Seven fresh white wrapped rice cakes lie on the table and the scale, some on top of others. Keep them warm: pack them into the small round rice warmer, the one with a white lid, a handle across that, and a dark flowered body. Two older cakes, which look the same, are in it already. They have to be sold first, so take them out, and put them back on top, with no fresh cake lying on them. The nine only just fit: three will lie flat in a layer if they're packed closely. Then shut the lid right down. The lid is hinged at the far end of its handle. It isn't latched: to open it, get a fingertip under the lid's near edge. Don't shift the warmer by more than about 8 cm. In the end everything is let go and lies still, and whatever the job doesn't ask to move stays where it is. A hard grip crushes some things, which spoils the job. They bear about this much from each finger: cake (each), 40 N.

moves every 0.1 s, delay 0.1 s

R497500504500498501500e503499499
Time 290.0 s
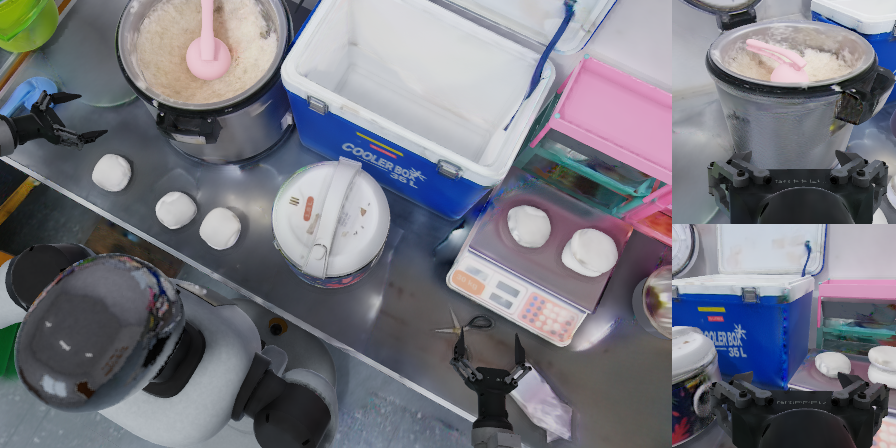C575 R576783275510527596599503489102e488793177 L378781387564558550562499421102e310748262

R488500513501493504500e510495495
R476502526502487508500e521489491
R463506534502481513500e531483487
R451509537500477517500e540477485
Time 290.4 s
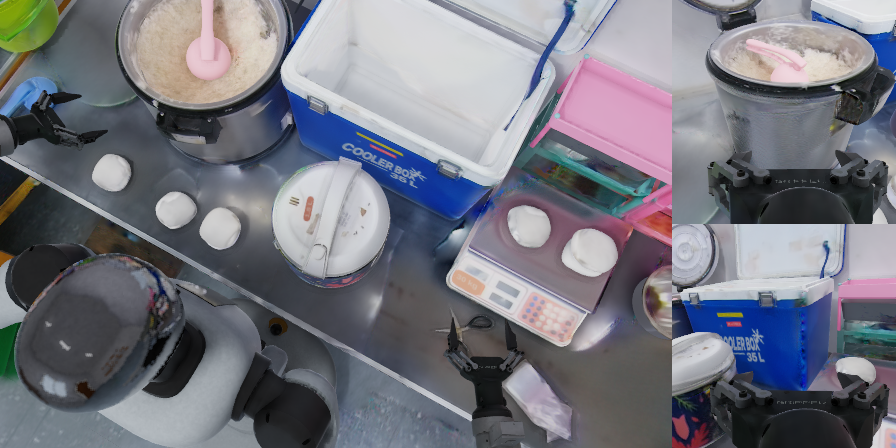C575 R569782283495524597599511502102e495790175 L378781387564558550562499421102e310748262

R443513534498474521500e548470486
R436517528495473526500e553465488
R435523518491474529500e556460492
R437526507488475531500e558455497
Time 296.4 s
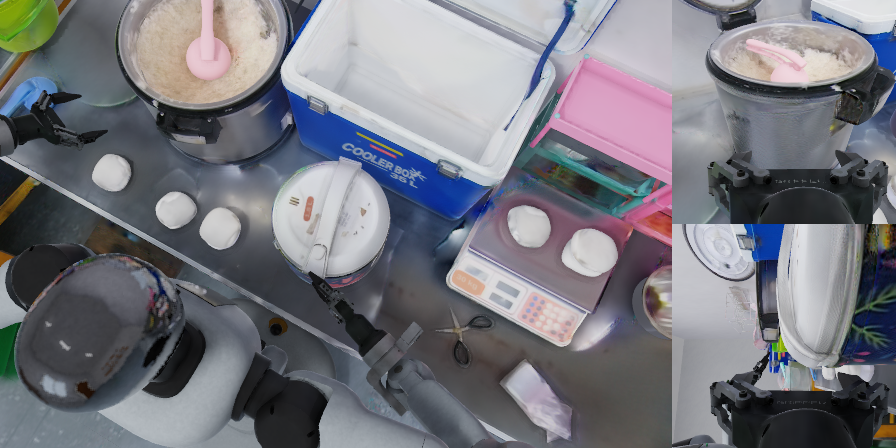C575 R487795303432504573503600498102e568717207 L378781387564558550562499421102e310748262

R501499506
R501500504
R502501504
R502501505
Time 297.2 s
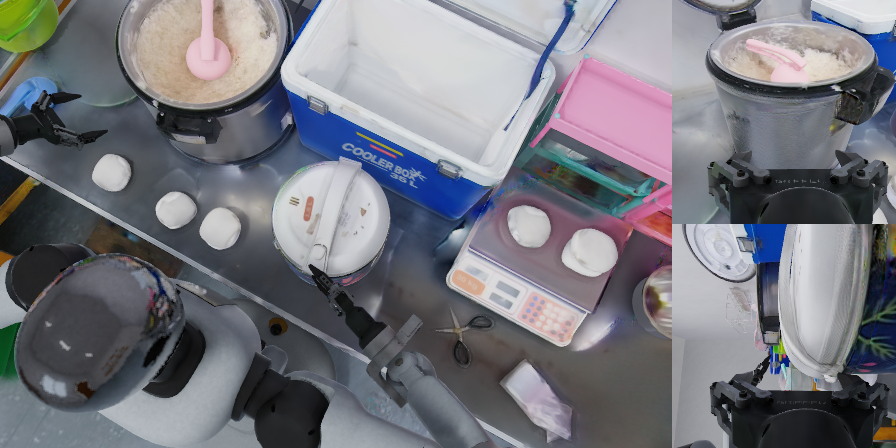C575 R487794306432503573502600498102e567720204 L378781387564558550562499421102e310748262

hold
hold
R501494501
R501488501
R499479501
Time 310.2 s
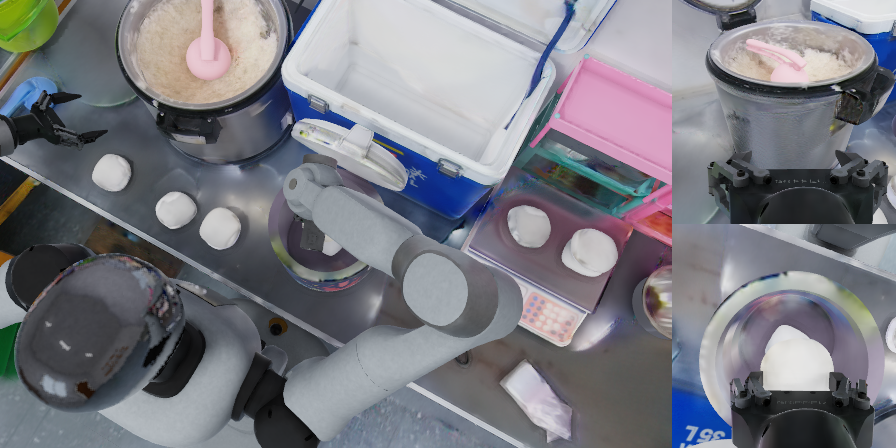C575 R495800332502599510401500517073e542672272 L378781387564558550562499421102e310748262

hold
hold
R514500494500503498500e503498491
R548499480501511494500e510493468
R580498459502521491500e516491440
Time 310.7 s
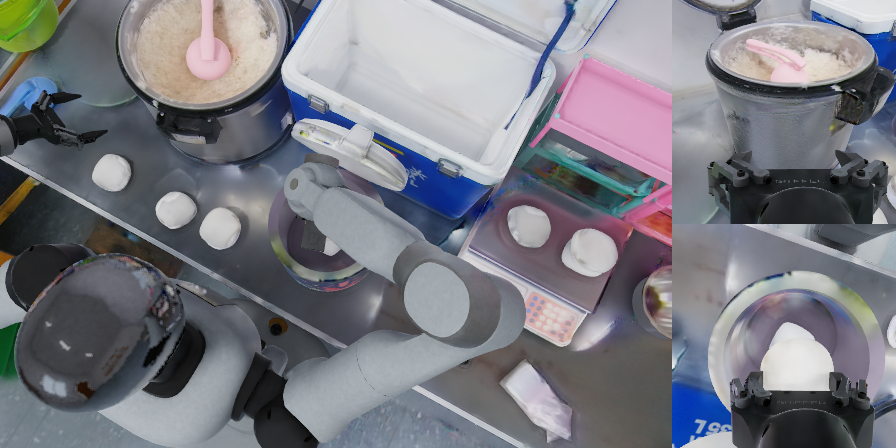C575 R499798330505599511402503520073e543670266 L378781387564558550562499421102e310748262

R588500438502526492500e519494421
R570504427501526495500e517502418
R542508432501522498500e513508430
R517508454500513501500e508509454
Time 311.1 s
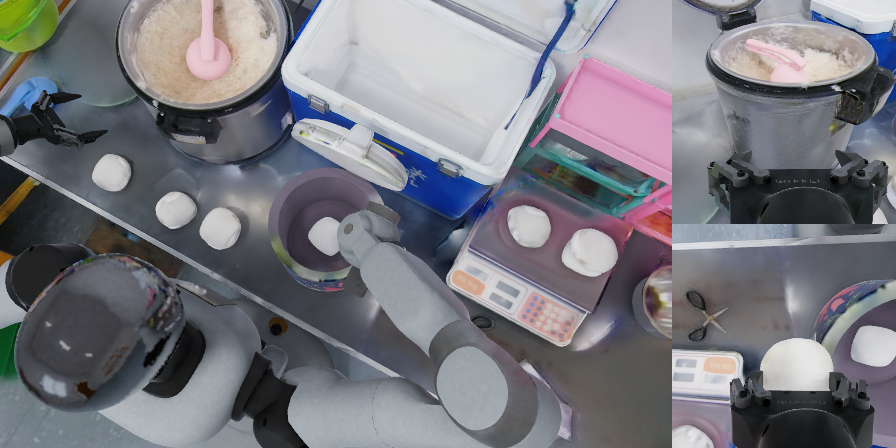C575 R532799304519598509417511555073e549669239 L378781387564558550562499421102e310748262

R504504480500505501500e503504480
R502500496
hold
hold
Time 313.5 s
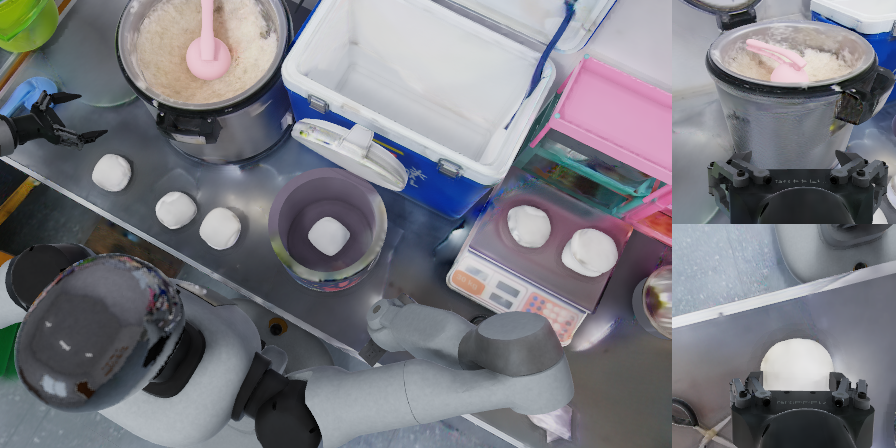C575 R534850280508599508426500567076e565695253 L378781387564558550562499421102e310748262

R500501499500500500521
R499501499500500500507
hold
hold
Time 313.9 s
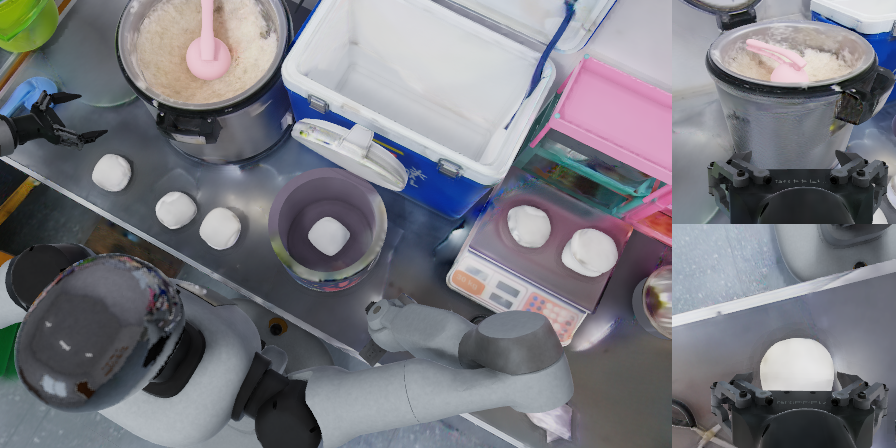C575 R534850280508599508426500567101e565695253 L378781387564558550562499421102e310748262

hold
R500484499
R500469499
R500461502
R500460502
R500476502
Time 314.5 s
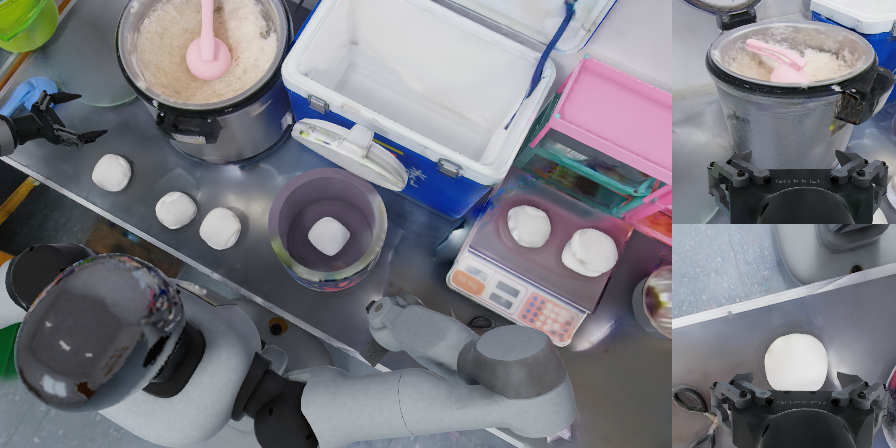C575 R534839280507599508426500568101e562686247 L378781387564558550562499421102e310748262

R501491502
hold
hold
hold
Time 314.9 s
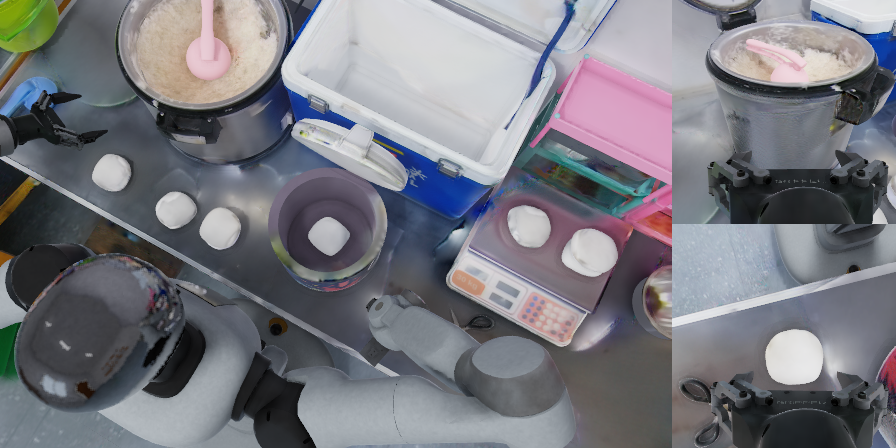C575 R534835280508599508426500568101e559681243 L378781387564558550562499421102e310748262

hold
R502494505e498497498
R503478518498500498500e494490493
R504457534497498496500e489484487
R500438545498495495500e486480482
R495430544499493494500e484479480
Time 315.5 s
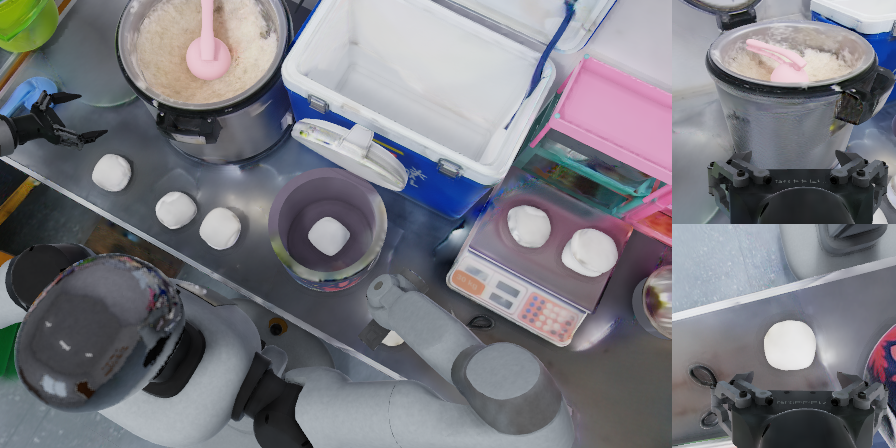C575 R534824286510599502426506567101e556677239 L378781387564558550562499421102e310748262

R492435536501491495500e485483482
R494455523501493497500e490489486
R498479512501497498500e496495494
R500494506
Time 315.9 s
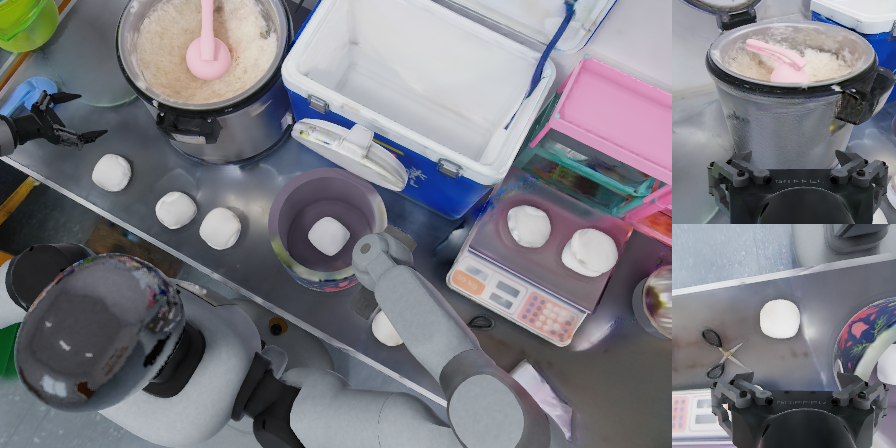C575 R531803296515599501420511559101e551671233 L378781387564558550562499421102e310748262

R501499502
hold
hold
R499499510e499499508
R493496533502501499500e495495532
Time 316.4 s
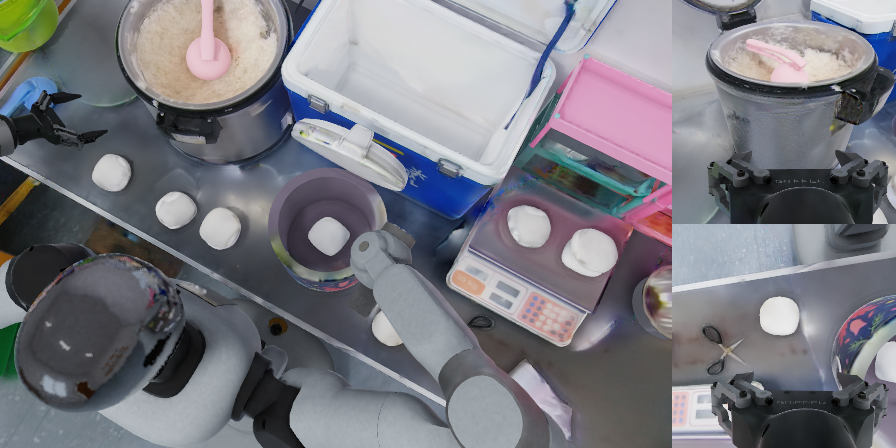C575 R531802297516599502420512559101e551671236 L378781387564558550562499421102e310748262

R477494561504501498500e489494562
R450497580505499501500e484500583
R423503580504498506500e480510589
R413506565503497509500e480516578
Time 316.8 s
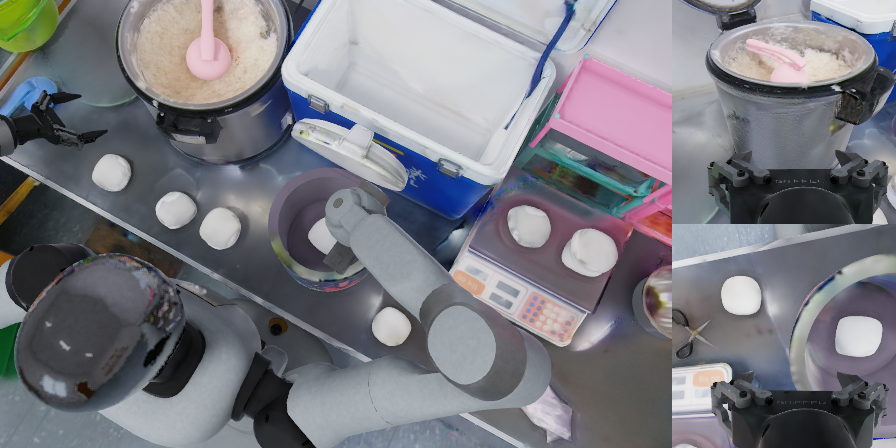C575 R513801325513599507421506561101e546670260 L378781387564558550562499421102e310748262

R433505540502498507500e485515552
R469503517501499503500e494508522
R493501504
hold
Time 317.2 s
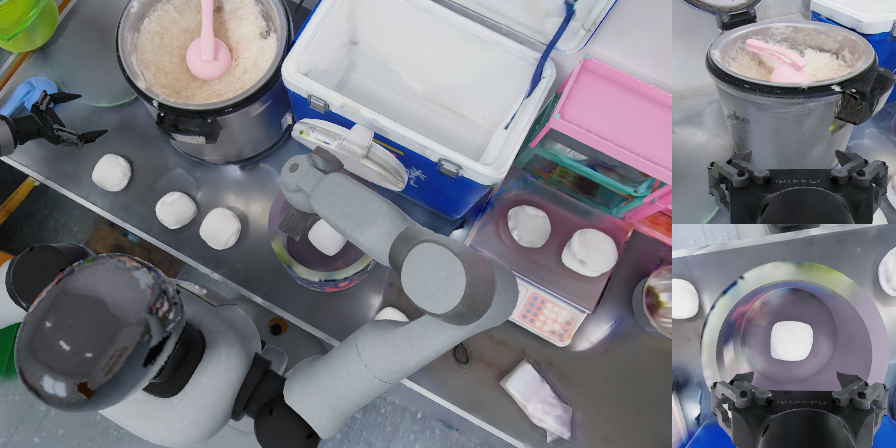C575 R497802335507599508420501560101e542675277 L378781387564558550562499421102e310748262

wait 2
R500516502e501509510
R502553503e502529532
R500583497e501546547
R498575490e499543540
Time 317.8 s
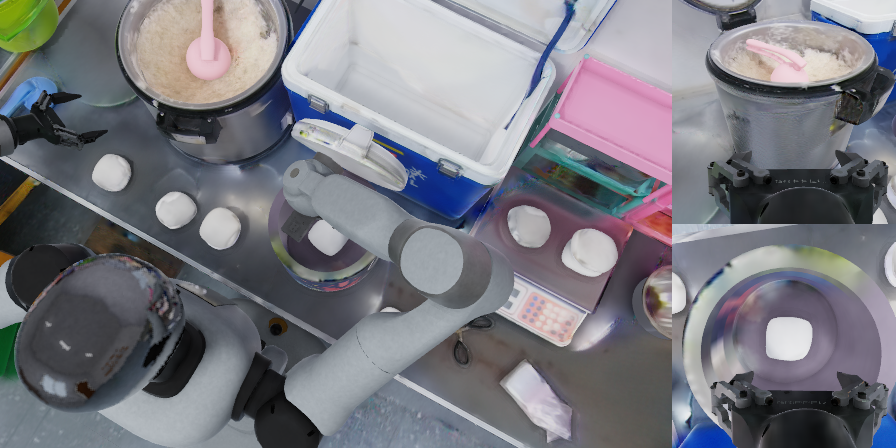C575 R497815337508599511420500560101e542680282 L378781387564558550562499421102e310748262

R497537492e499522519
R499509498
hold
hold
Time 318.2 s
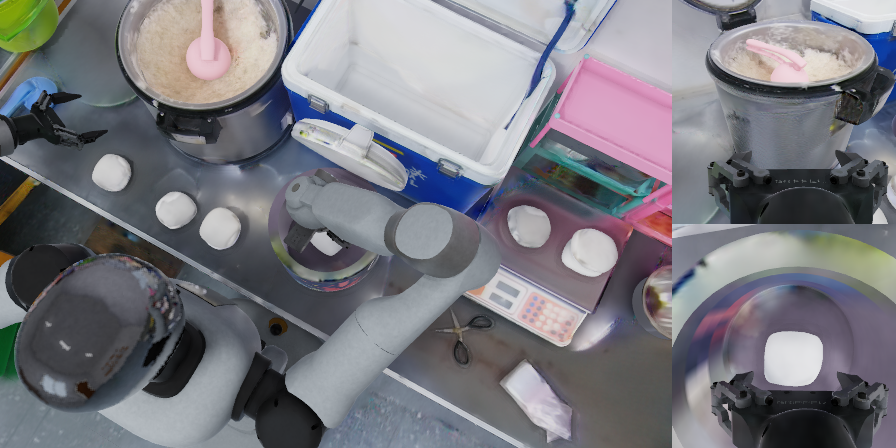C575 R497829334507599508420501560101e542690292 L378781387564558550562499421102e310748262

hold
R500514501500503501500
R501529501500505501500
R501538498499504500500
R500538498e510540511
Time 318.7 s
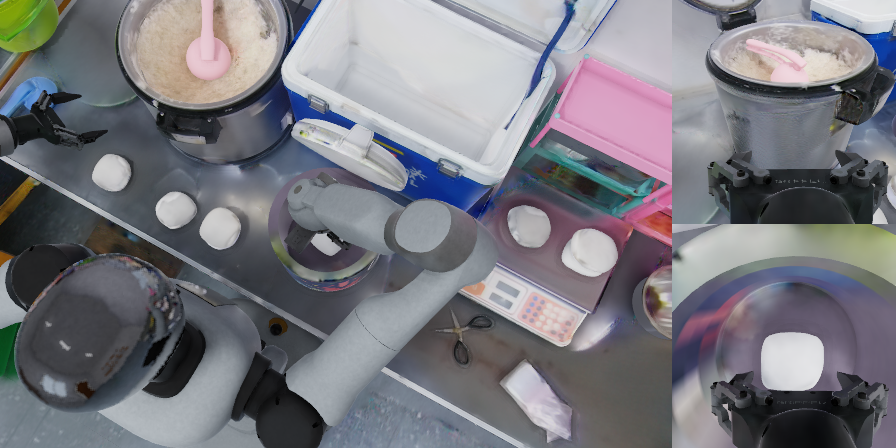C575 R497836335507599509422500563101e543695294 L378781387564558550562499421102e310748262

R500523498500500500494e511529504
R499508497499501501494
R499499501500500501488
R500499501500500500488
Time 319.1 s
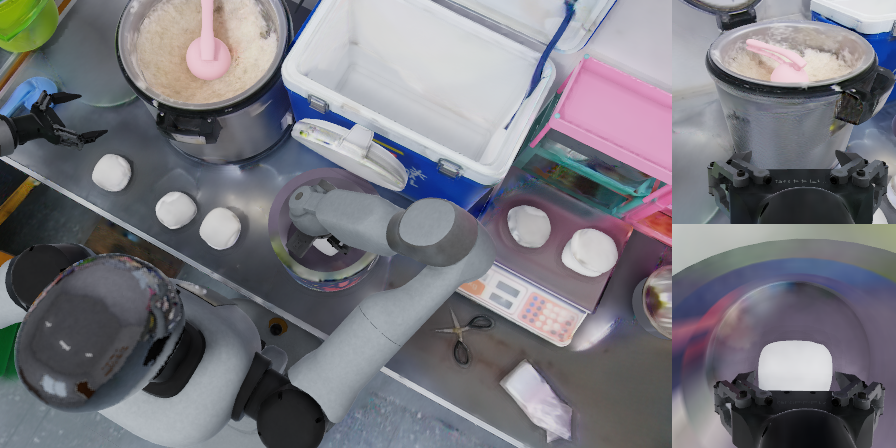C575 R497843335507599508423500563095e545703297 L378781387564558550562499421102e310748262

R500500501500500500488
R500500501500500500488
R500500500500500500488
R500500500500500500488
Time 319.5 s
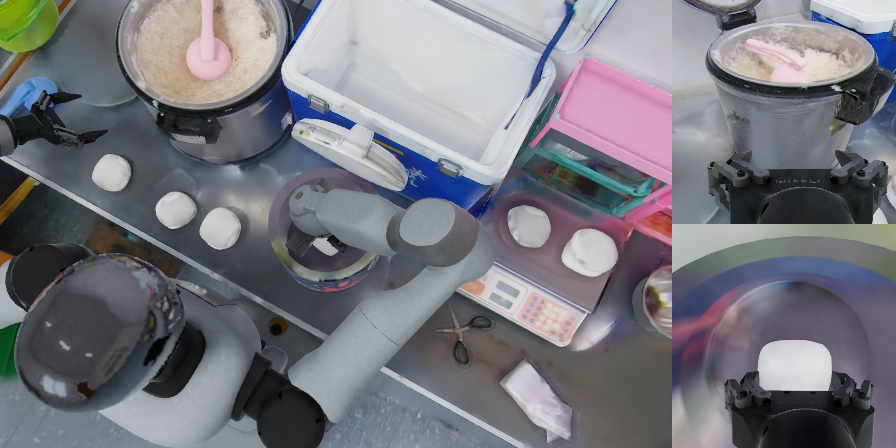C575 R497843335507599508423500563079e545703297 L378781387564558550562499421102e310748262

R500500500500500500488
R500500500500500500488
R500500500500500500488
R500500500500500500488
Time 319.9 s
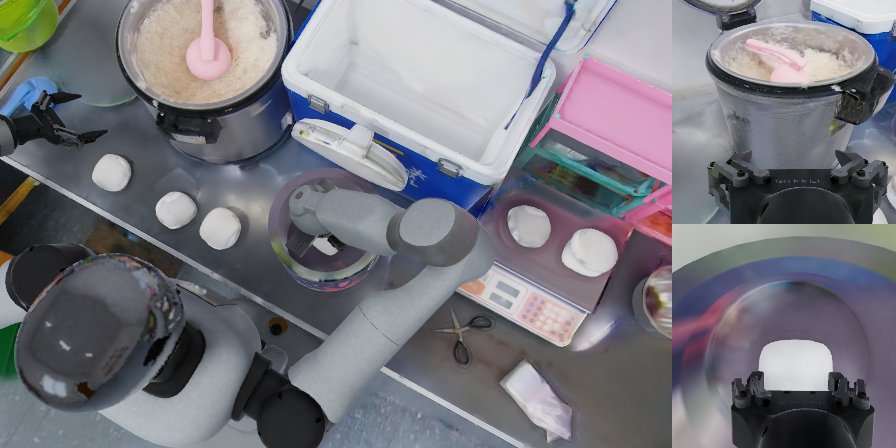C575 R497843335507599508423500563070e545703297 L378781387564558550562499421102e310748262

R500500500500500500488
R500500500500500500494
R500500500500500500494
R500478499500500500494
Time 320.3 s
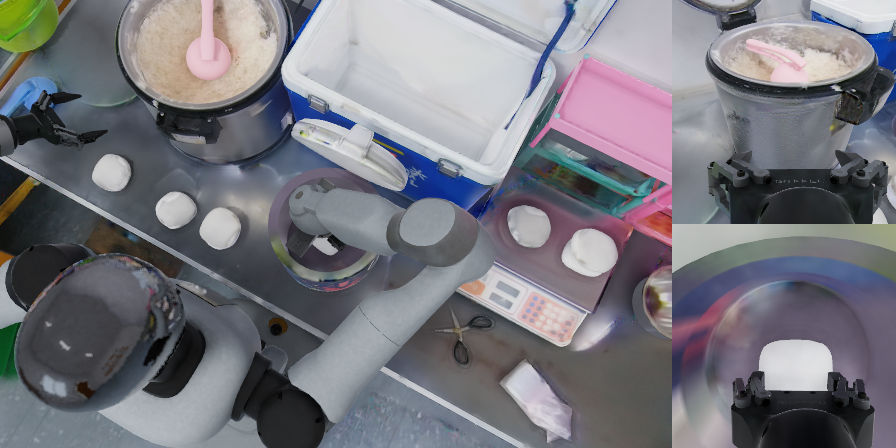C575 R497843335507599508423500563069e545702296 L378781387564558550562499421102e310748262

R499455498500500500504
R498442501
R498442500e510471469
R499443499e510474468
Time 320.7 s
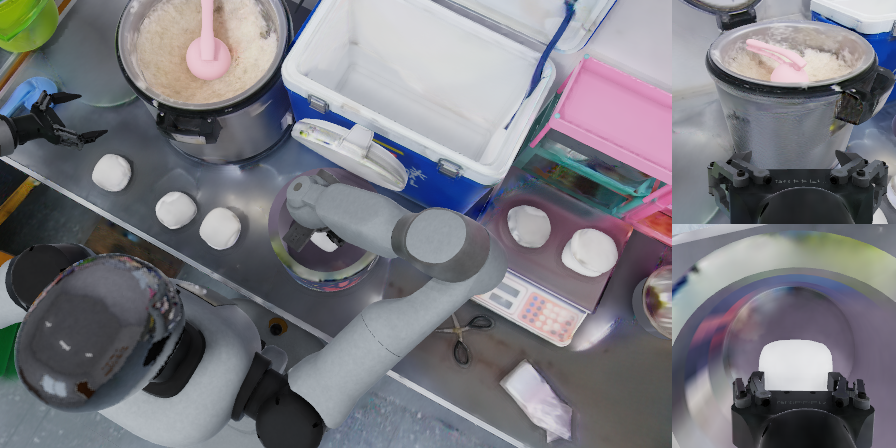C575 R497827334507599507423501564069e546693289 L378781387564558550562499421102e310748262

R498443499
R498442500
R499442500
R499465501
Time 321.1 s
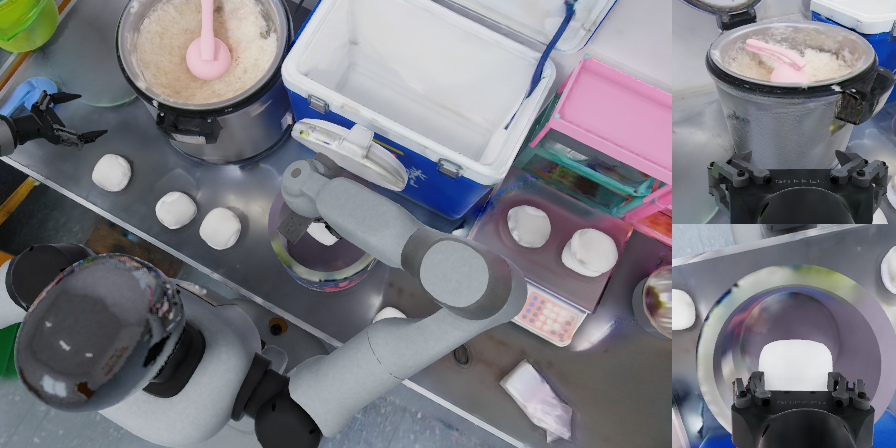C575 R496804333507600507423501564069e548683278 L378781387564558550562499421102e310748262

R500488502
hold
hold
R511499496500502499500e503498492
R538497488501506496500e509493473
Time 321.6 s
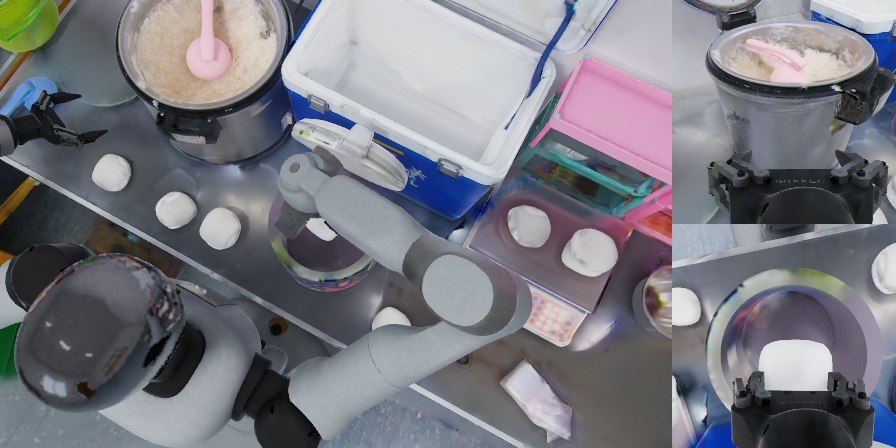C575 R497798333507599508423500564069e549679271 L378781387564558550562499421102e310748262

R569495474502511493500e515488448
R583495458502514493500e518489427
R577498444502515496500e517496416
R558503439502515499500e514505415
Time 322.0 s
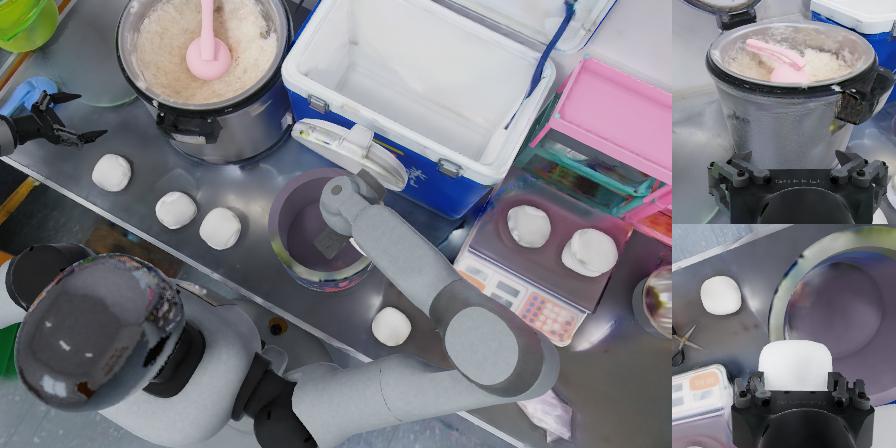C575 R523797321517598509434504575069e554677252 L378781387564558550562499421102e310748262

R535507443502512502500e510514424
R515509455501509504500e507517440
R503508472501505504500e504513463
R500504489e501506484
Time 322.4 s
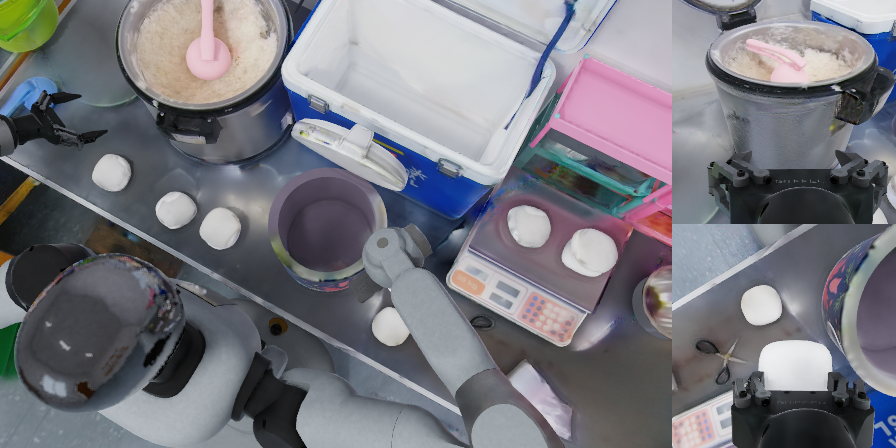C575 R537799301516598509446501584069e558680225 L378781387564558550562499421102e310748262

R500500498
hold
hold
hold
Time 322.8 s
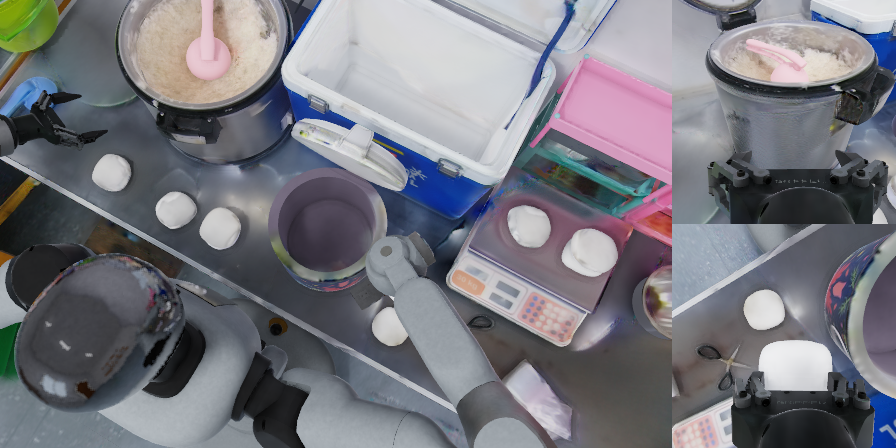C575 R536800300515598509447500585069e558682223 L378781387564558550562499421102e310748262

hold
R500506502500501501500e500499506
R501521505498505504500e501496523
R505542509496510506500e502495546
R513560512496514505500e503499566
R519572512496514503500e501508577
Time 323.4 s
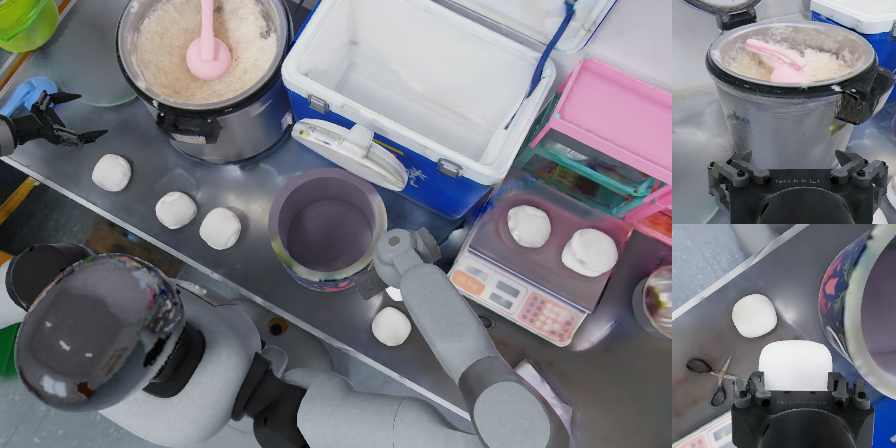C575 R537811303509599507455498589069e559681234 L378781387564558550562499421102e310748262

R523577509497512500500e499518580
R523574507498509498500e497526575
R519562503498505497500e496528560
R513540502499502497500e496521538
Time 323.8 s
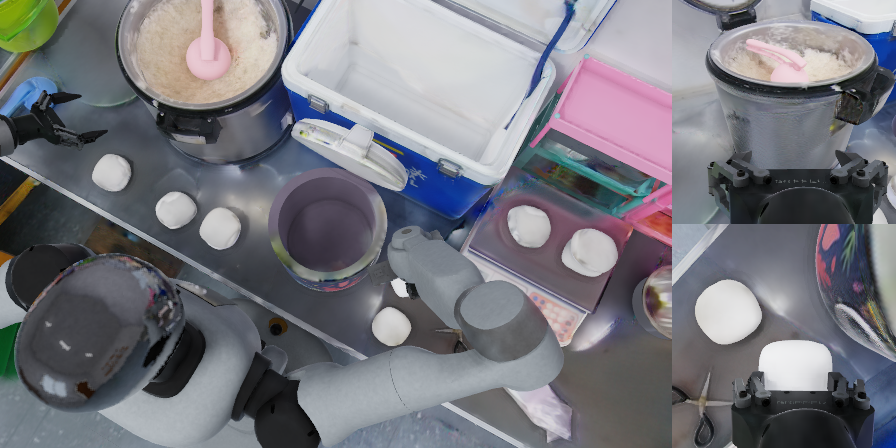C575 R544839308509600503469499595069e559687262 L378781387564558550562499421102e310748262

R506517500e498509516
R502504500
hold
hold
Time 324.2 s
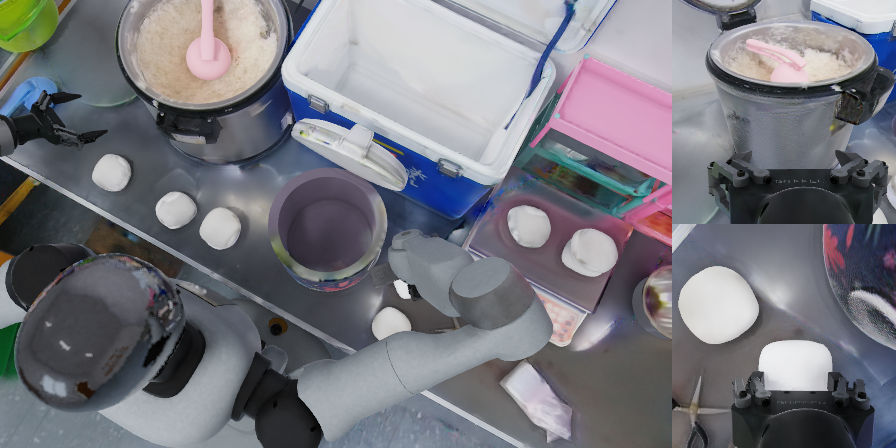C575 R547846308511599503470501595069e558692270 L378781387564558550562499421102e310748262

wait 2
R501508501
R501516501
R500512500500500501532
R499504500501500501532
R499500500501500500525
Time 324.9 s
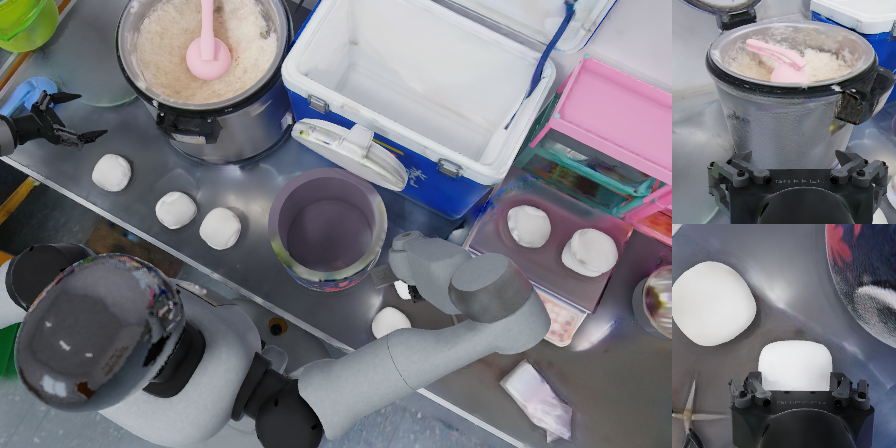C575 R547850309511599503470500595084e558694272 L378781387564558550562499421102e310748262

R499500499500500500508
hold
hold
hold
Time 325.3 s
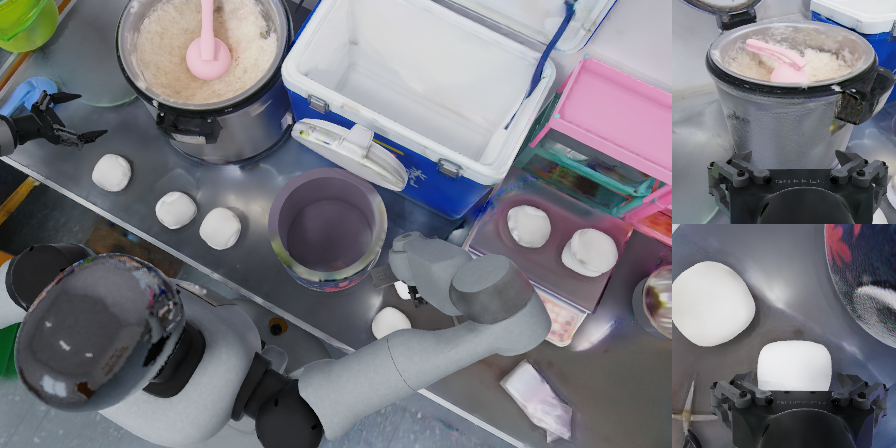C575 R547851309511599503470500595101e559694271 L378781387564558550562499421102e310748262

hold
R500484500
R500469500
R501461502
R500461500
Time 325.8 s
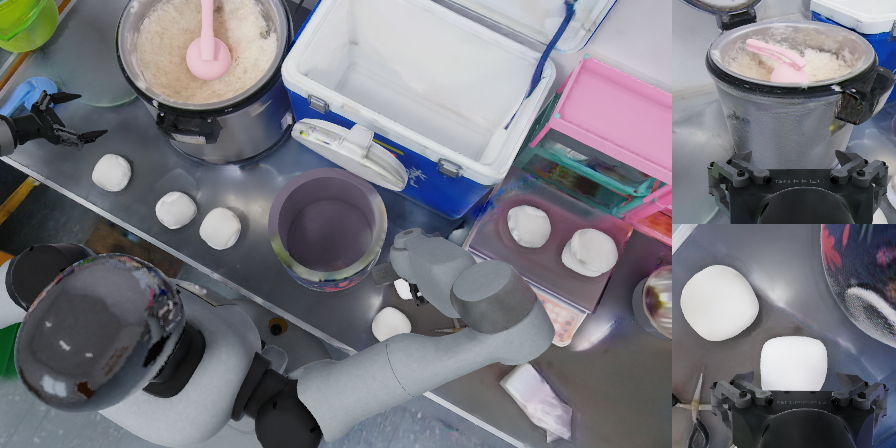C575 R547843309510599503470500595101e557689268 L378781387564558550562499421102e310748262

R500476500
R500492500
R499500498
hold
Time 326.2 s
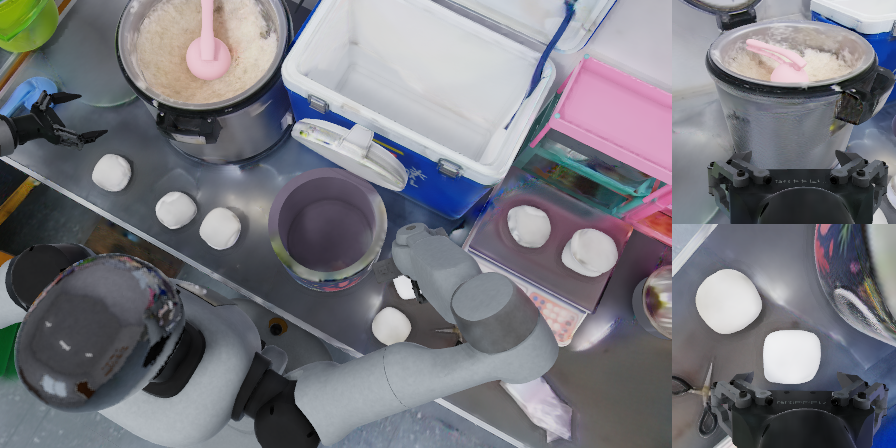C575 R547835309511599504470500595101e556683263 L378781387564558550562499421102e310748262

hold
hold
R510493502500503500500e502498492
R534475508501511500500e506494471
R562453516504520500500e509493446
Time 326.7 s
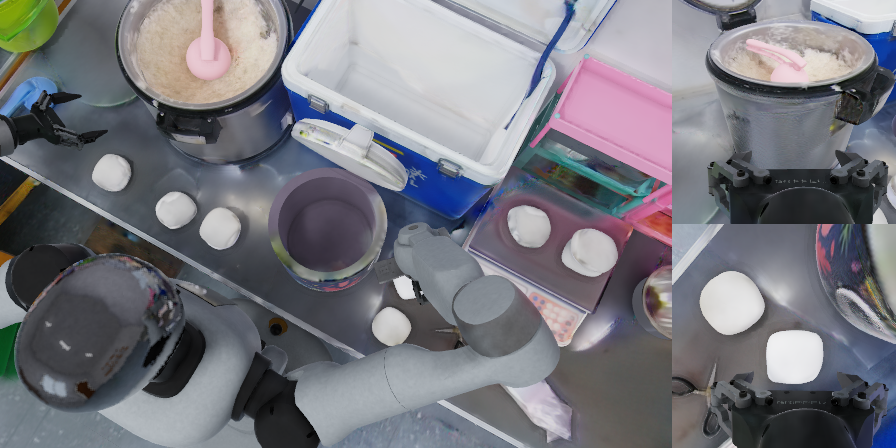C575 R549833308510600502473501596101e556682259 L378781387564558550562499421102e310748262

R575436517507524502500e510496429
R571431510509524505500e508502426
R557438504509520506500e505507437
R536459501507512504500e503508459
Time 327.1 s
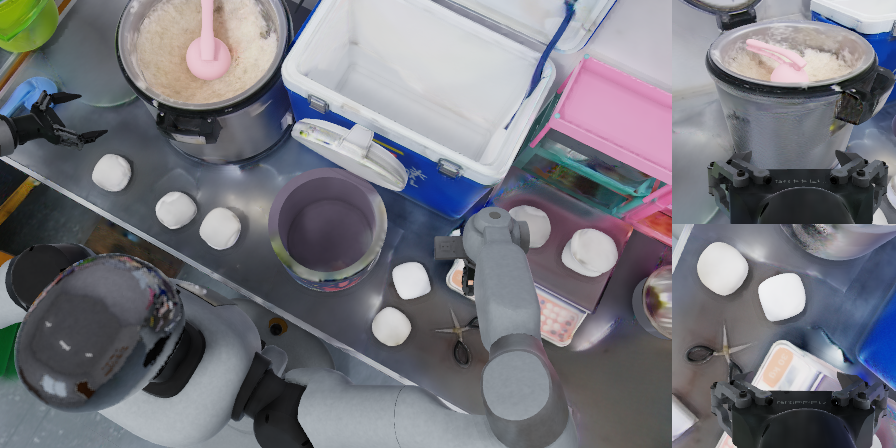C575 R574810311505600506504494600101e559681236 L378781387564558550562499421102e310748262

R517482502504505502500e501504483
R504496501
R502499500
hold
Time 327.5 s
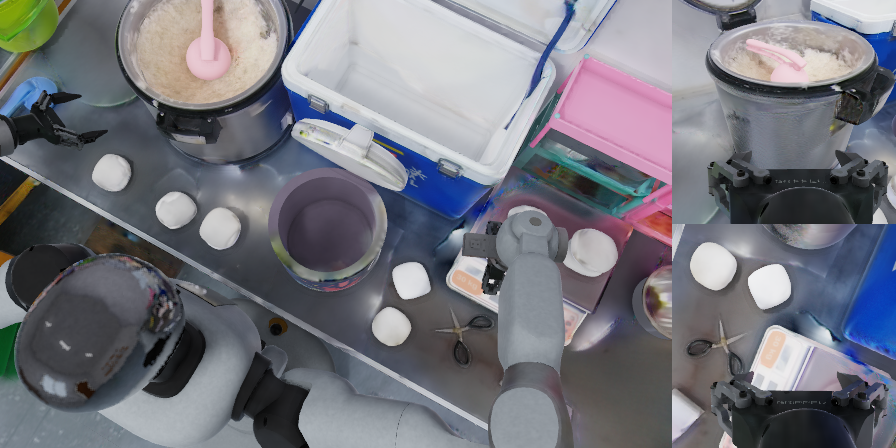C575 R580802311503599511511489599101e560683227 L378781387564558550562499421102e310748262

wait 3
R505500502500502499500e501500503
R517500508500509499500e503503510
R532500516500517499500e507508519
R545501522500525500500e510513526
R551502525500530501500e511518531
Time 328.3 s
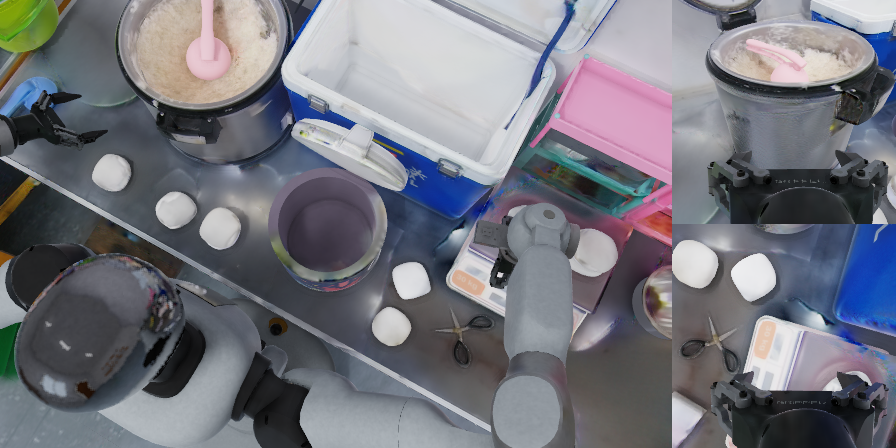C575 R589802315505599510529489595101e562685232 L378781387564558550562499421102e310748262

R551505526500533502500e512523534
R546508526501535504500e511527534
R538511524502535507500e510529532
R530512520502532508500e509530528
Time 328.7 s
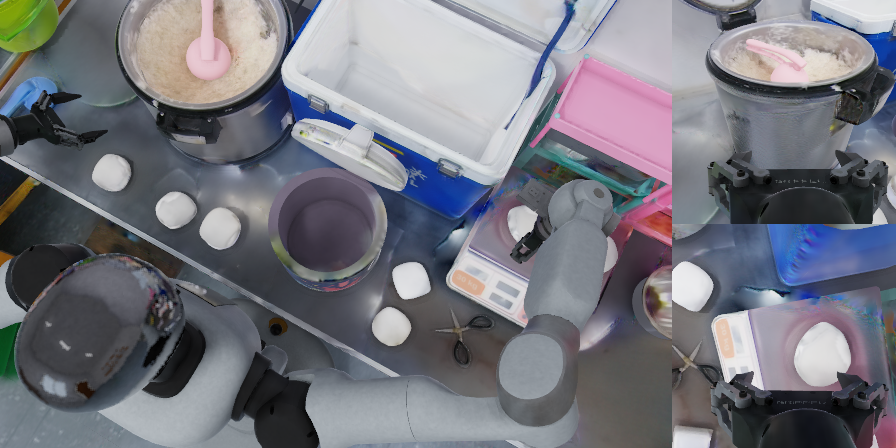C575 R607804324503600508570492571101e566694244 L378781387564558550562499421102e310748262

R523512516501527507500e507528523
R515511513501521507500e505523518
R509508509501513505500e503515512
R506504503500505501500e501507505
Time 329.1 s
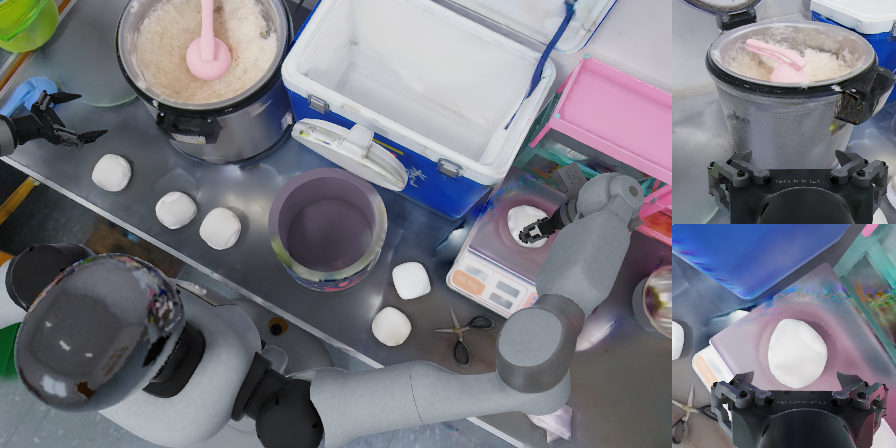C575 R614809330495599510591500542101e569704252 L378781387564558550562499421102e310748262

hold
hold
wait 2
R498502502501493500500
R498504502501485501500
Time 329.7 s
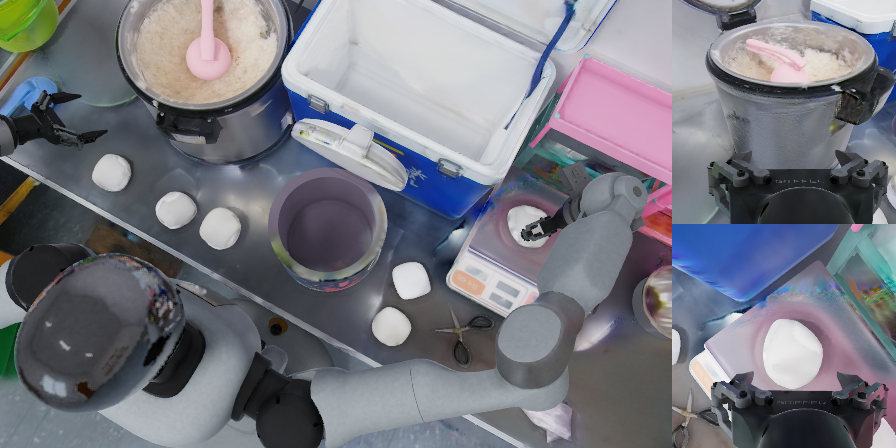C575 R615809330495599511591500542101e569705254 L378781387564558550562499421102e310748262

R498505502500483501500
R501505502501483501500
R500505503501483501500
R501506501501484500500
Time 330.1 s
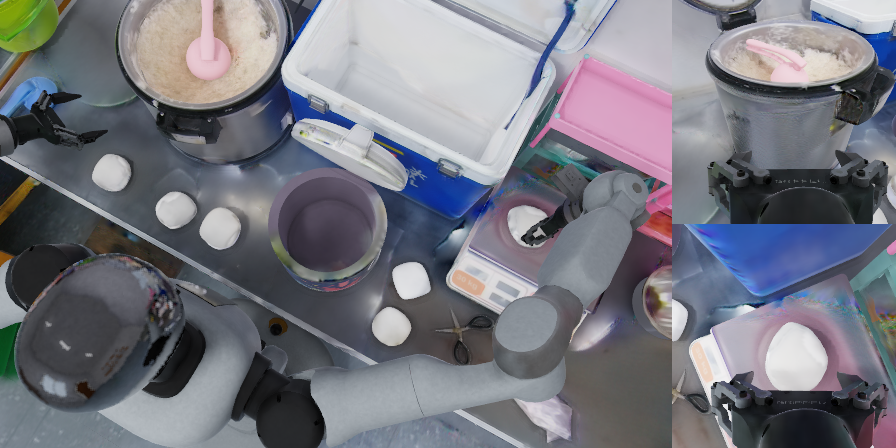C575 R614811332491599510578501563101e569707257 L378781387564558550562499421102e310748262

R499505503501483500500
R499505502500483501500
R499505503500483501500
R500505503501483501500
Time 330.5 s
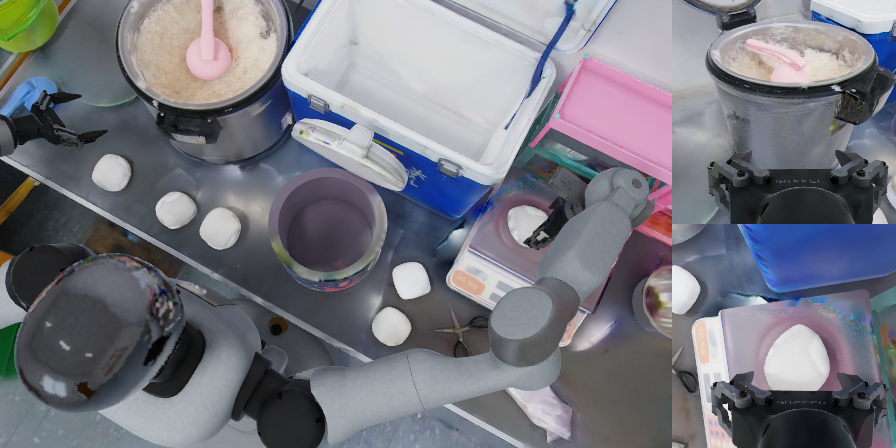C575 R613813333487599508559501581101e568710261 L378781387564558550562499421102e310748262

R501505502501483501500
R501506501501483500500e496504514
R501519501501489500500e496508514
R501531500500495500500
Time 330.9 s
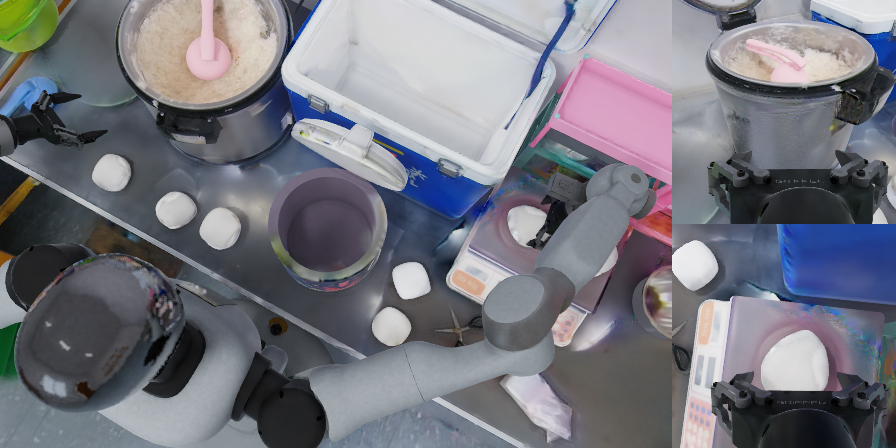C575 R613816334484598507538499592101e567713266 L378781387564558550562499421102e310748262

R501528497
R500513498499499500494
R502501501500499499494
R501499501500500499488
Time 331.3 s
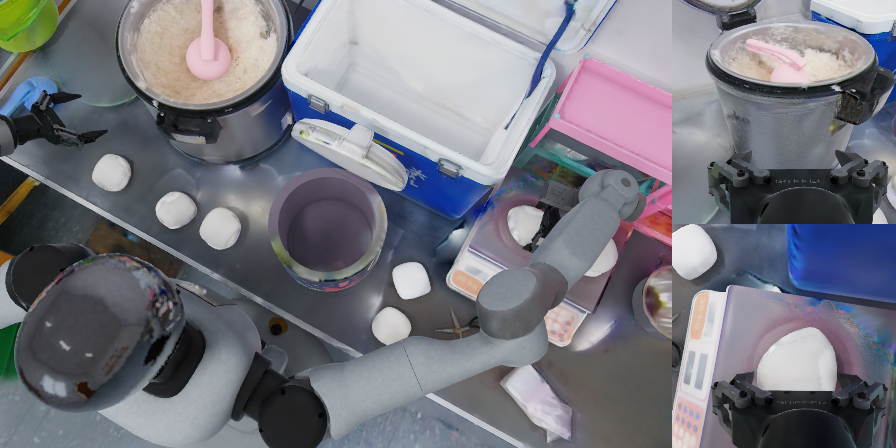C575 R613824334484599506535500594098e567717269 L378781387564558550562499421102e310748262

R501499500500500500488
R500499500500500500488
R500500500500500500488
R500500501500500500488
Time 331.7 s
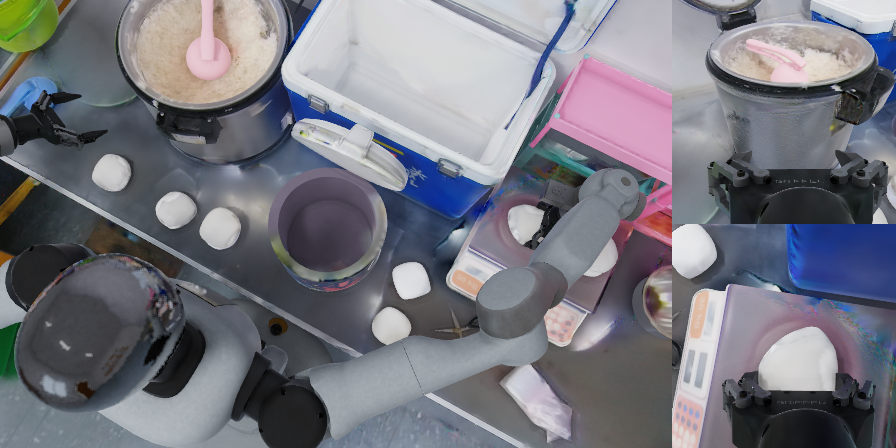C575 R613824334484599506535500594083e567717269 L378781387564558550562499421102e310748262

R500500500500500500488
R500500499500500500488
R500501499500500500488
R500501499500500500494
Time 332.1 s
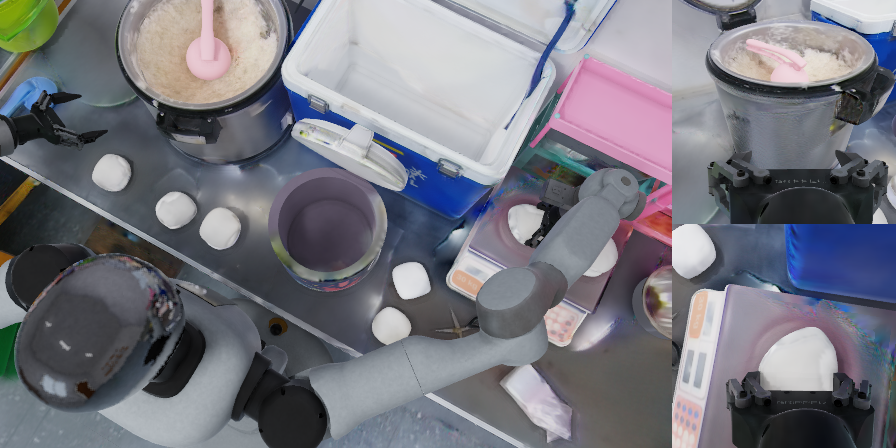C575 R613824334484599506535500594079e567717269 L378781387564558550562499421102e310748262

R500501500500500500494
R500486500500500500494
R500471499500500500504
R501459502
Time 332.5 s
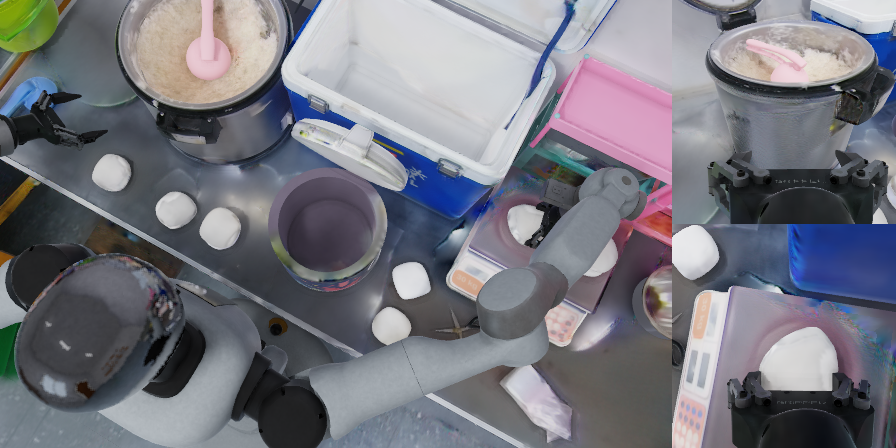C575 R612821333484599505535501594077e567715268 L378781387564558550562499421102e310748262

R501459502
R500476501
R501491501
hold
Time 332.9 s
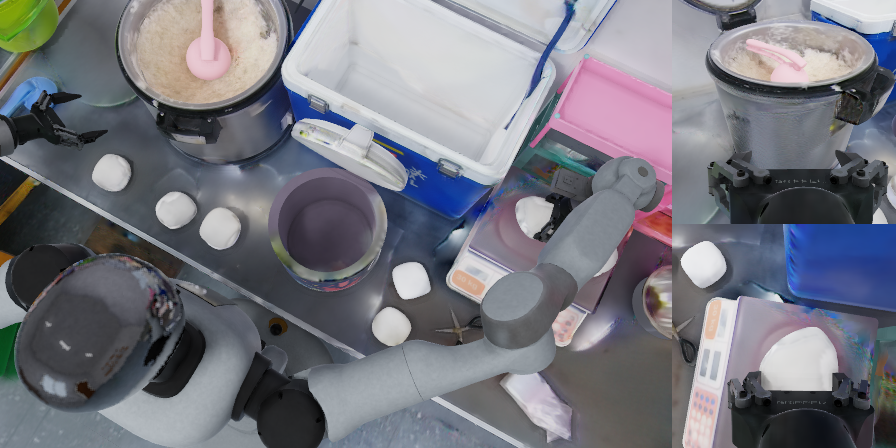C575 R613809334485599506535500594077e567709266 L378781387564558550562499421102e310748262

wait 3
R499499499e500500499
R495498496499500501500e501497496
R489497491498499502500e502494491
R482496487497498502500e502490485
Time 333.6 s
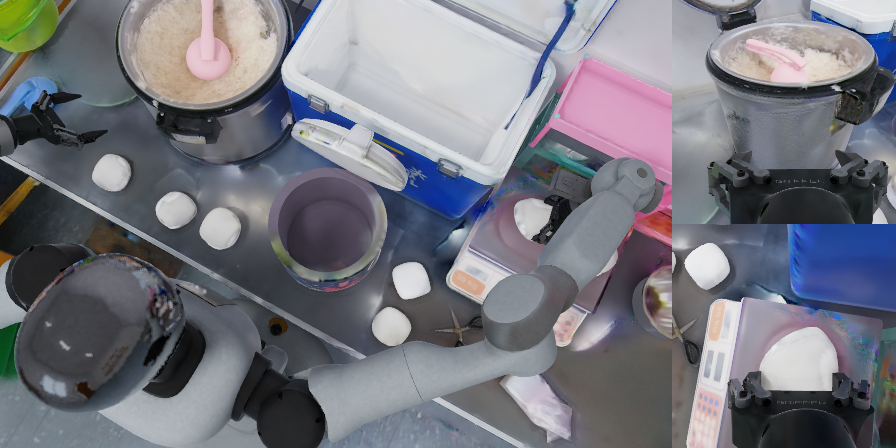C575 R611809332484599504535502594077e567708264 L378781387564558550562499421102e310748262

R475495483497498503500e503487479
R467494480497497504500e503485474
R462493477496496503500e502485470
R456492475496495503500e502485467
